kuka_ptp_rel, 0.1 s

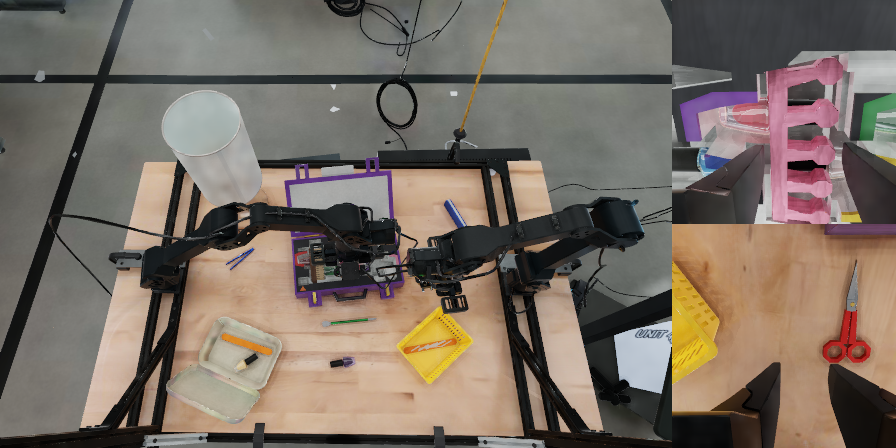R joints 5 81 50 -58 -1 -2, -18 -240 90, 0 0 -100, 99 13 0, 23. L joints 8 141 119 -69 -1 90, 53 -11 42, 0 0 -100, -11 99 0, 40. Camera -299 4 1055, 41 1 -91, 1 -100 -1

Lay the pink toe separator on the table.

R: GRIP(24.2)
L: PTP_REL {A1 -0.07, A2 0.05, A3 -0.08, A4 0.15, A5 0.00, A6 -0.07}
L: GRIP(40.2)
